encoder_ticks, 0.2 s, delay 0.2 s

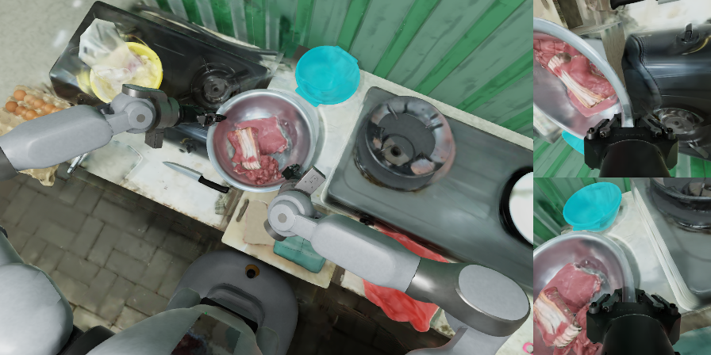R joints 6 65 -77 106 130 23 68, 489 -11 85, 56 6 -83, -23 -95 -22, 24. L joints 23 -17 42 -97 75 -26 9, 535 273 86, 50 -40 -77, 15 91 -38, 21. Camera 237 -18 988, 20 10 -97, 42 -91 0
2122,2787,1174,3255,3532,2306,2822,24,2309,1849,2528,943,2901,1749,2153,21

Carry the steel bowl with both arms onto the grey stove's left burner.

2207,2702,1229,3328,3585,2246,2845,0,2230,1845,2476,878,2802,1675,2279,0
